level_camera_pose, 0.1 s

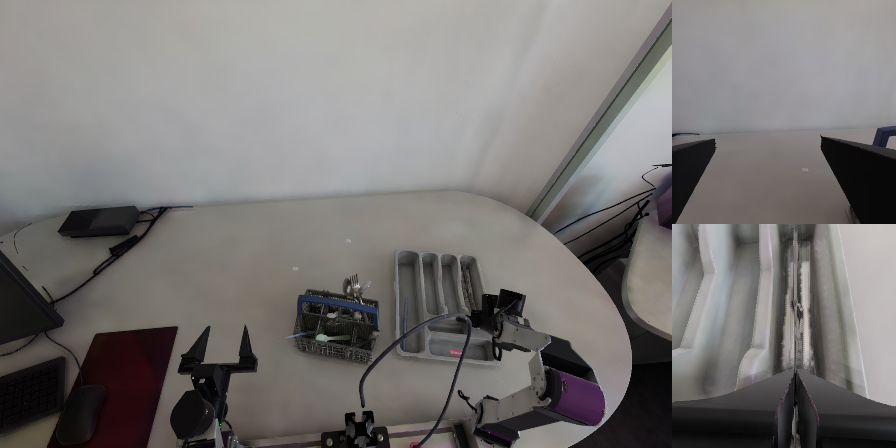R 417 874 388, 5 83 56, 99 2 -12, 2. L -269 683 271, -3 -3 100, 100 2 3, 87. Camera 906, -1 75 66, 100 2 0
R604719347505583556599502488002 L433671318497497600600502503087

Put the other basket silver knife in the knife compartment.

R604719347505582557599501489014
